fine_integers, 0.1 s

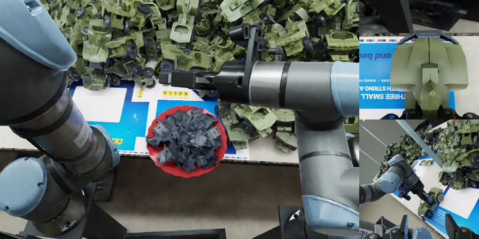R 213 49 353, 27 90 -35, 60 -44 -66, 52. L 267 472 45, -19 -1 -98, -6 100 0, 19. Camera -118 -10 731, 53 7 -85, 12 -99 -1
21295,4888,35291,-19357,-4787,-7133,5154,26659,47166,4521,955,-29522,99,1908

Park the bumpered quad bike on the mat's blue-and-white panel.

21284,4878,35289,-19354,-4769,-7128,5159,26654,47074,4289,880,-29520,98,13
